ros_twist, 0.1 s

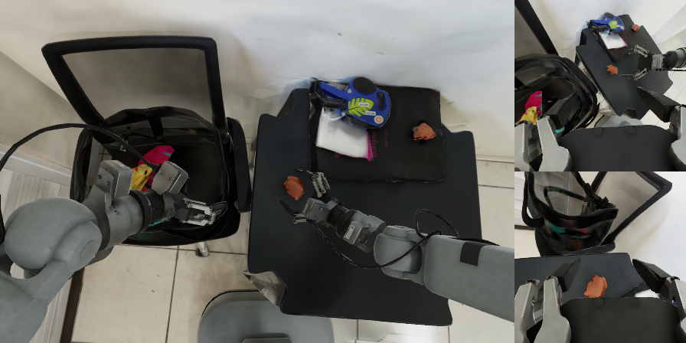R 472 -18 127, 55 65 -53, 83 -36 42, 92. L 432 167 267, 28 -53 -80, -51 -79 34, 100. Camera 345 87 894, 21 -3 -98, 1 -100 3

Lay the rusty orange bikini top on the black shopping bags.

right_twist: {linear: {x: 0.000, y: 0.000, z: 0.000}, angular: {x: 0.00, y: 0.00, z: 0.00}}
right_gripper: {position: 0.092}
left_twist: {linear: {x: -0.003, y: -0.002, z: 0.000}, angular: {x: 0.00, y: 0.00, z: 0.00}}
left_gripper: {position: 0.100}
